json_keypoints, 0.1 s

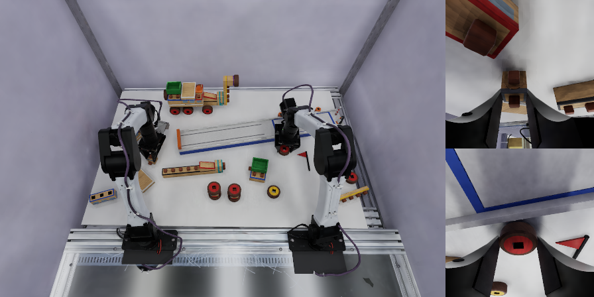R 387 -235 17, 16 -2 -99, -5 -100 1, 51. L 338 347 32, -8 2 -100, -29 -96 0, 31. Camera -173 15 960, 51 2 -86, 1 -100 -2
{"right": {"points": [367.7, -233.0, 135.7, 389.0, -199.6, 16.9, 385.1, -270.8, 17.6]}, "left": {"points": [347.5, 344.5, 151.3, 330.3, 322.9, 31.8, 345.2, 371.6, 31.7]}}

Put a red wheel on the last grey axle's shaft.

{"right": {"points": [368.3, -232.2, 137.5, 389.2, -219.4, 19.0, 387.5, -250.2, 19.4]}, "left": {"points": [346.9, 345.3, 150.4, 333.6, 337.7, 30.9, 339.4, 356.8, 30.7]}}
